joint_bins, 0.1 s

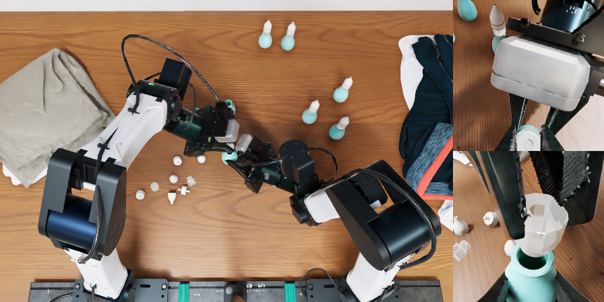R joints 28 108 26 57 -31 -13, 304 12 67, 44 81 -38, 88 -48 -1, 27. L joints -16 109 75 -50 52 80, 309 18 132, -16 -77 -62, -98 18 3, 18. Camera 24 30 908, 33 -1 -94, 0 -100 1

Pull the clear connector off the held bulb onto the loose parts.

128 128 128 127 128 126 44 128 127 132 123 127 128 11
